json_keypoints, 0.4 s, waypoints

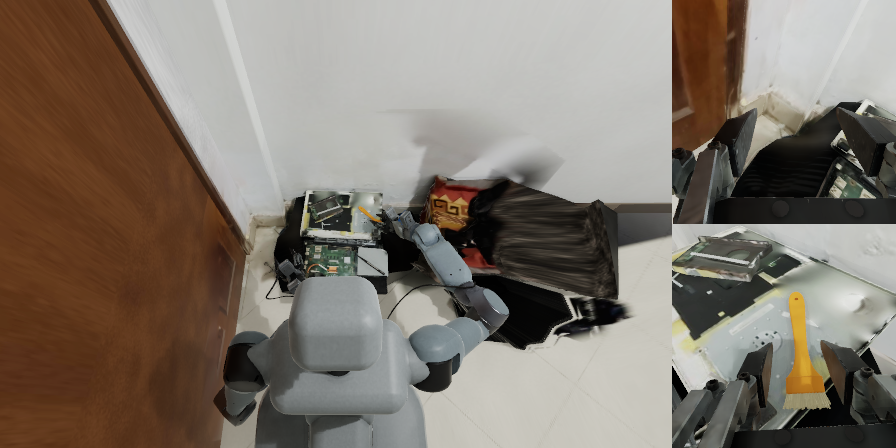R 643 -153 254, 58 58 -57, 70 -72 -1, 42. L 435 218 363, 83 46 -31, 54 -80 27, 65. Camera -111 -15 1631, 47 2 -88, 0 -100 -2
{"right": {"points": [573.3, -222.3, 322.9, 622.0, -131.1, 254.8, 664.9, -175.3, 254.0]}, "left": {"points": [335.6, 162.7, 399.6, 458.3, 184.4, 374.0, 412.5, 251.9, 351.5]}}

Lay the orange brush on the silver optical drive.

{"right": {"points": [593.0, -209.9, 308.5, 642.3, -118.4, 241.1, 685.1, -162.6, 240.5]}, "left": {"points": [335.7, 162.6, 399.5, 458.3, 184.4, 373.8, 412.7, 251.6, 351.4]}}
